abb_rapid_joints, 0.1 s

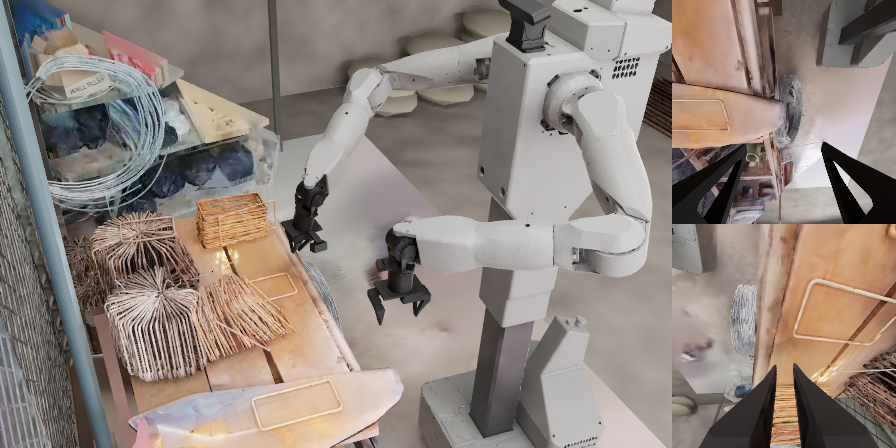R joints -72 -31 96 77 15 -35 69, 675 -123 91, 18 -17 -97, 95 29 12, 20. L joints 70 66 -84 -100 -4 34 77, 553 345 194, 0 0 -100, -100 0 0, 88. Torso joints -39. Base. Camera 1086 1521 1333, -25 -79 -56, -95 31 0
T_ROB_R: MoveAbsJ [-72.2,-31.0,95.8,76.7,15.4,-34.8,69.4], vmax, fine, tool0;
T_ROB_R: g_MoveTo 19.8;
T_ROB_L: MoveAbsJ [70.4,66.1,-84.2,-99.9,-3.6,33.9,77.1], vmax, fine, tool0;
T_ROB_L: g_MoveTo 88.4;
Set_torso [-39.3];
Set_base [0.0,0.0,0.0];

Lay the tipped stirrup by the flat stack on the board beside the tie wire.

T_ROB_R: MoveAbsJ [-71.3,-36.6,95.3,84.7,28.8,-33.8,70.6], vmax, fine, tool0;
T_ROB_R: g_MoveTo 20.7;
T_ROB_L: g_MoveTo 89.9;
